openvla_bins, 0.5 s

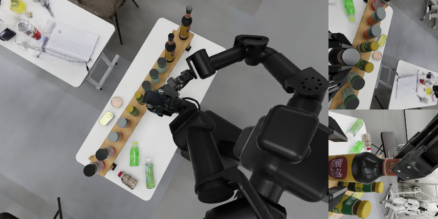R -33 -24 848, -71 66 25, -65 -75 14, 85. L -54 -25 733, -61 -9 79, 25 -96 9, 30. Camera 1124, 0 -14 -99

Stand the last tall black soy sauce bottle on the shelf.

117 138 133 128 128 128 202 128 128 128 128 128 128 15
